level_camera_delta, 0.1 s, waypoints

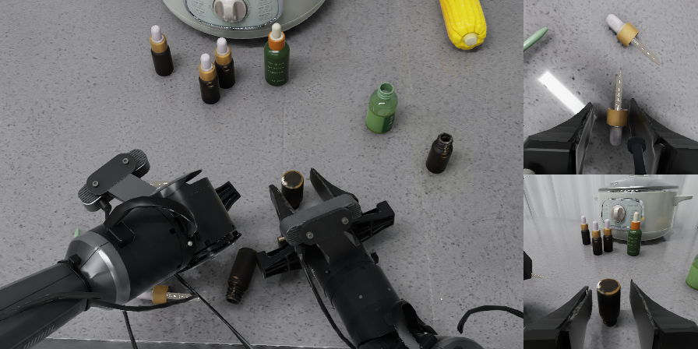R 22 644 366, -39 17 90, 92 -1 40, 37. L -114 673 322, -23 91 35, 75 -6 66, 34. Camera 690, -2 86 51, 100 2 0

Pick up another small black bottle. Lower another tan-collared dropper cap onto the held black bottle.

R498493502502500501499 L501500502501500499499
